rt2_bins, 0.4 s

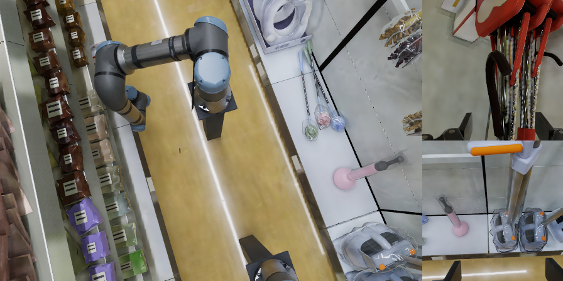R 373 -426 1067, 46 -2 -89, -2 -100 1, 88. L -590 731 243, -74 43 -51, 62 14 -78, 70. Camera -118 2 1645, 6 18 -98, 95 -30 0

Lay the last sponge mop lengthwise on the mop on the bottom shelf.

0 128 128 128 128 128 128 0 221 156 141 128 128 128 50
